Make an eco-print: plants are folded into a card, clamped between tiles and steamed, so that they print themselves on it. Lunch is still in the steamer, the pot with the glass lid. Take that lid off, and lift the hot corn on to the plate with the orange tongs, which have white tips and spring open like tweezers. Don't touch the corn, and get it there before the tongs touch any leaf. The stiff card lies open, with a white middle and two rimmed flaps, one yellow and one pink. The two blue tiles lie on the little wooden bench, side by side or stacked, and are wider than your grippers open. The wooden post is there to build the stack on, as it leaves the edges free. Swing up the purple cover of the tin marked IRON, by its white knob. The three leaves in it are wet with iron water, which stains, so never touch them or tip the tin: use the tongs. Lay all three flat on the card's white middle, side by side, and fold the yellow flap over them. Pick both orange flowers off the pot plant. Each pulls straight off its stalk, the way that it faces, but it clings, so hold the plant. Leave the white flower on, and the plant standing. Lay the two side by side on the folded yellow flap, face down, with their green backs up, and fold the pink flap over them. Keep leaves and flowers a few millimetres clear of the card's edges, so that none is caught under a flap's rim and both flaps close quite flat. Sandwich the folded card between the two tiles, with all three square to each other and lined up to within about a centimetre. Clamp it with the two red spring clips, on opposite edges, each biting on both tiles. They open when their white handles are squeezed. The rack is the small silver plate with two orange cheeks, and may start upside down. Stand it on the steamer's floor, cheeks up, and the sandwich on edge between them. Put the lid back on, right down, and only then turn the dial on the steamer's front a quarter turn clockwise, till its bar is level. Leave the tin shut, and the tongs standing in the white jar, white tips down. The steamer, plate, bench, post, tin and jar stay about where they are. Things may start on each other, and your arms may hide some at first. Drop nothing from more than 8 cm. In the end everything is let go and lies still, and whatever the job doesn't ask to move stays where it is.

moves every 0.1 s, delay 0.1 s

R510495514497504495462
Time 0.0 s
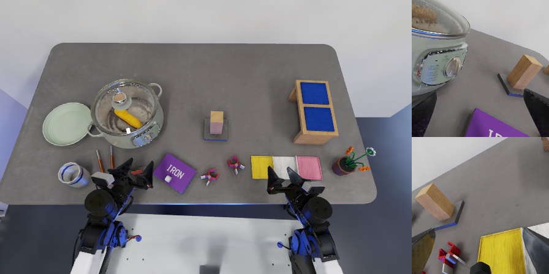C566 R560686306470526592584552512089 L448680310538521590586457473088

R521490528494508490462
R532477544494509486476
R537471552494508484494
R539472554492505485500
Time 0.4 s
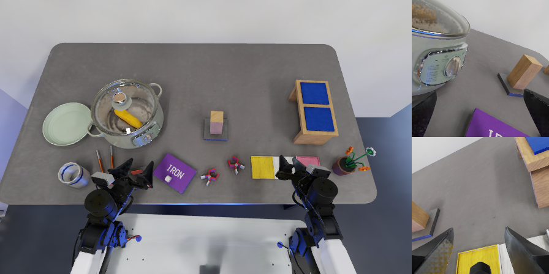C566 R570683317485540590591542496051 L448680310538521590586457473088

R538476553490502487500
R538479551488499489500
R537481549488498491500
R536481548488496491500
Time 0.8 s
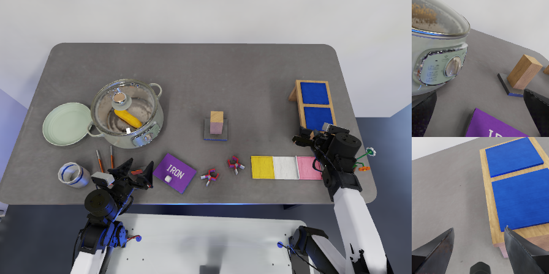C566 R588671340497555583596525487050 L448680310538521590586457473088

R536483549488494492500
R535485550489493491500
R534487550490493491500
R528495546491493492500
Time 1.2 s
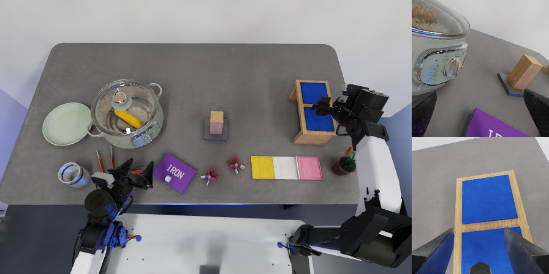C566 R603662361499566576599512491050 L448680310538521590586457473088

R524504542492494493500
R513518528494496496500
R505528515497498499500
R501519507
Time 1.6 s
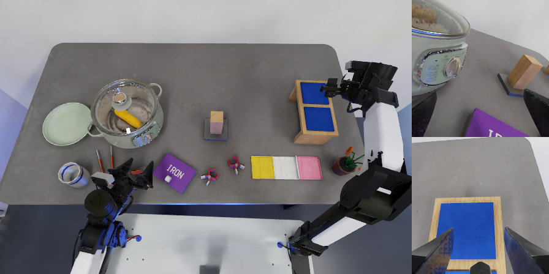C566 R610666372499571571600506495050 L448680310538521590586457473088

R500509505
R500504503
R500504502
R500505501
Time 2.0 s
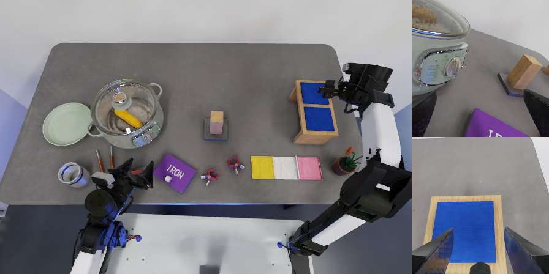C566 R610668373499570571600506495050 L448680310538521590586457473088

R500504501
R500503501
hold
hold
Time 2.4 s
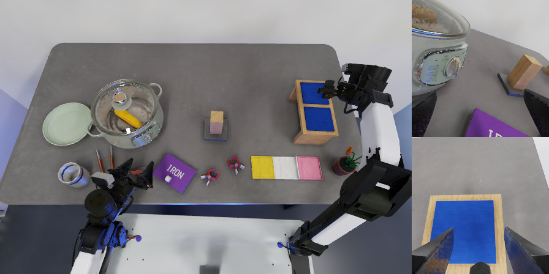C566 R610669374499571571600506495050 L448680310538521590586457473088

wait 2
R500510505
R500520511
R500528513
R500527514
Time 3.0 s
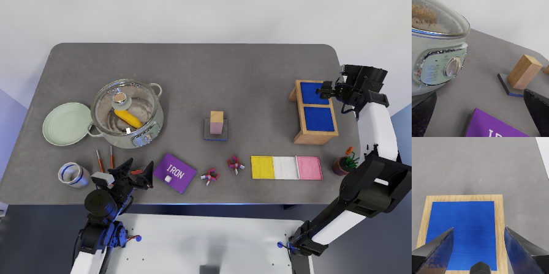C566 R610675377498571570600507496050 L448680310538521590586457473088

R501521511
R501517507
R501513503
R501510502
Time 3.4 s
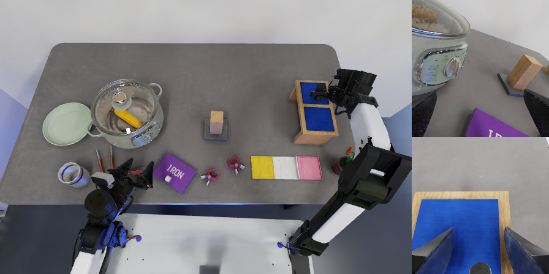C566 R610682380498571571600507497050 L448680310538521590586457473088

R496506501
R491503500
R488503499
R486504498
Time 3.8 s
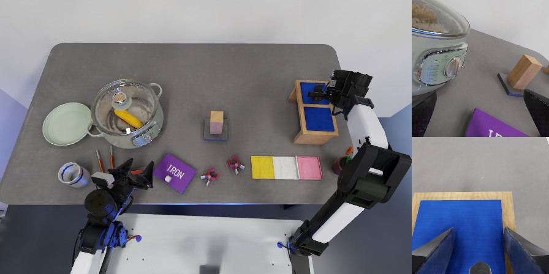C566 R609683381499570572600506496050 L448680310538521590586457473088

R485504497
R484504497
R484504497
R484504498
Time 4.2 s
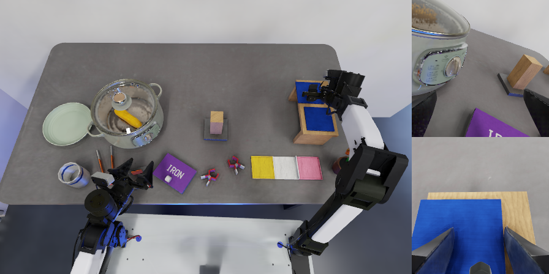C566 R603683381499569572600505496050 L448680310538521590586457473088

R485504498
R485504497
R490504497
R495504497
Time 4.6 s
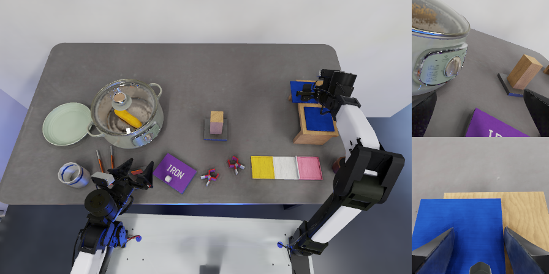C566 R598683381499569572600505496050 L448680310538521590586457473088

R498504497
R499504497
R499504497
R499503497
R499503497
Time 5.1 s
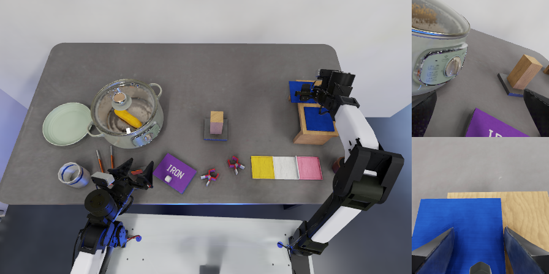C566 R598683381499569572600506496050 L448680310538521590586457473088

R499503497
R499503498
R500503499
R500502499
R500502499
R500502499
R500502499
R500502499
R500502499
R500502499
R500502499
R500502499
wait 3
R503498499
R506494499
R505482500
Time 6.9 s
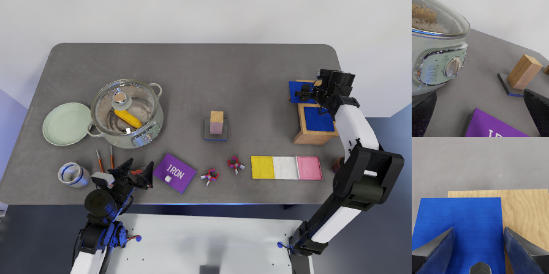C566 R598683380498571570600507495050 L448680310538521590586457473088

R505471502
R503459505504499497482
R502450508507499494482
R498456509510498485490
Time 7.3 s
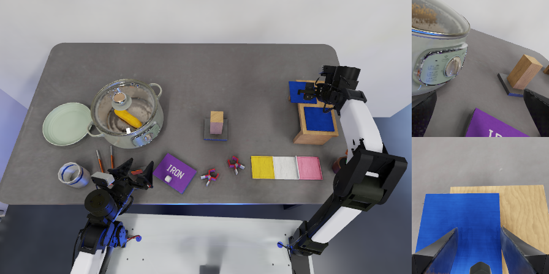C566 R598676378498575566600506496033 L448680310538521590586457473088

R495467509512496476500
R491476509513495470500
R492477510514496468500
R493476511515497467500
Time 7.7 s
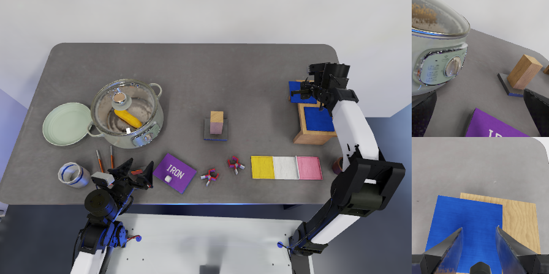C566 R593673378516570570596474504032 L448680310538521590586457473088

R492475511516498467500
R490475509515499467500
R488474508515500467500
R486475505514501468500
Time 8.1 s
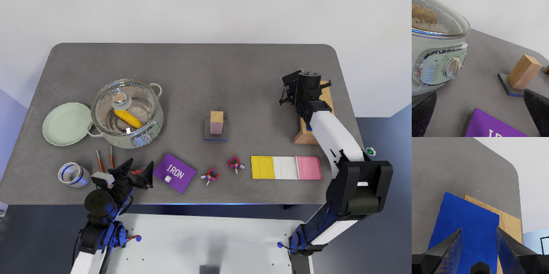C566 R588674378535556575580440507032 L448680310538521590586457473088

R484476502513501468500
R481480498510502468500
R479481495509503469500
R480484491508506470500
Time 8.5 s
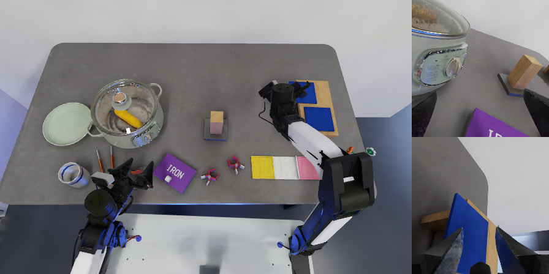C566 R578674376555532577542410507032 L448680310538521590586457473088

R481486487508508471500
R485489485508509476500
R489489485508510481500
R497491492508510487500
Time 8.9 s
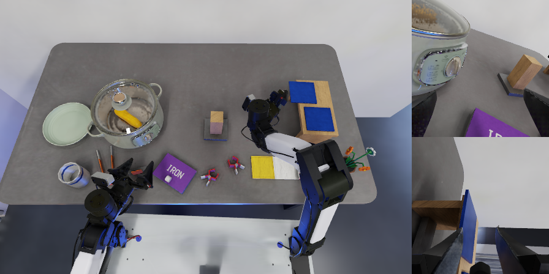C566 R571677372566513574511401507032 L448680310538521590586457473088

R503495497507509492500
R512496506507506497500
R516494513508503501500
R513490511508501503500
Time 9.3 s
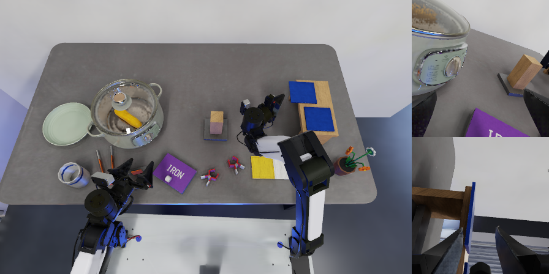C566 R572681371573504568497400508032 L448680310538521590586457473088

R504488506508500504500
R499486503508500504500
R499486502508500504500
R500487501507500503500
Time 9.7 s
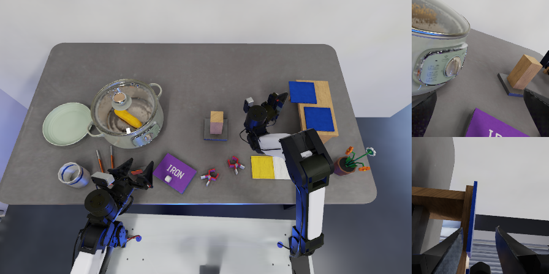C566 R574681373573503568497400508032 L448680310538521590586457473088

R501487501508500503500
R500489501506500503500
R500492501504500502500
R500496501
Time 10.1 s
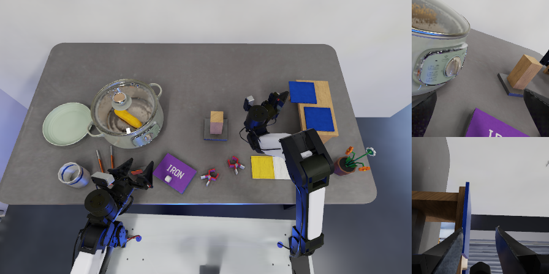C566 R574679373573501568499400503032 L448680310538521590586457473088

R500498500
hold
hold
hold
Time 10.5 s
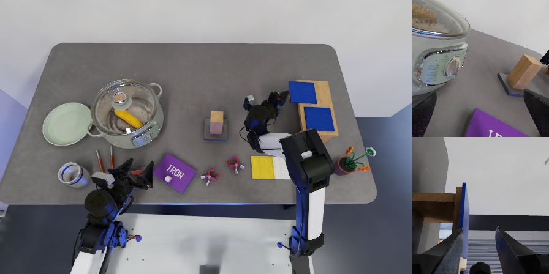C566 R574678373573501568500400501032 L448680310538521590586457473088

R505508505
R510516510
R513518513
R513515513
R511507511
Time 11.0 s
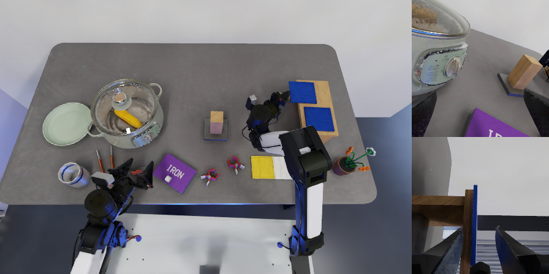C566 R578683377573501568500400501032 L448680310538521590586457473088

R510504510
R509503509
R509504509
R506504506498501499468
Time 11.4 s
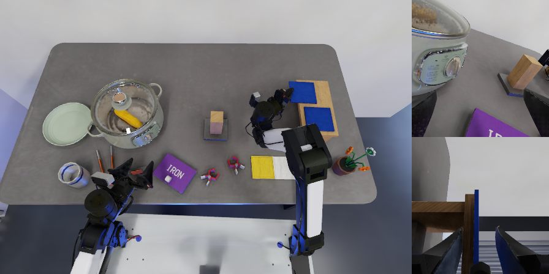C566 R582683381573500568500400500032 L448680310538521590586457473088

R502504502499501499468
R500504500499501500483
R501503499
R501502500
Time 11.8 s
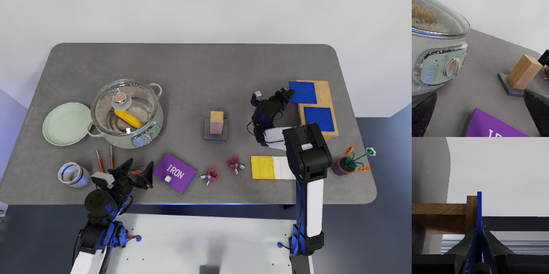C566 R583684382574501568500400501005 L448680310538521590586457473088

R501502500
R500502499
R500502499
R501502499
R501502499
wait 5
R500494500
R500486500
